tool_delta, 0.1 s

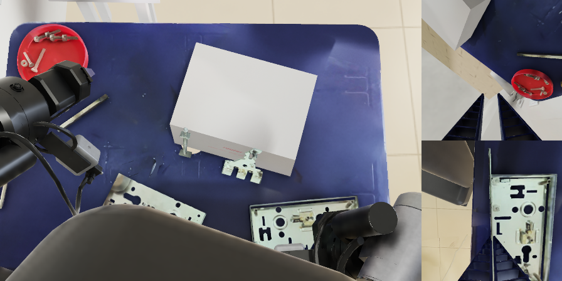R 168 884 20, -26 97 -3, -9 0 100, 4. L -187 734 271, 32 80 51, -79 52 -33, 24. Camera 906, 0 97 23, 100 0 0

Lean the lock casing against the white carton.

R506502478499500500496 L500500500500500500500
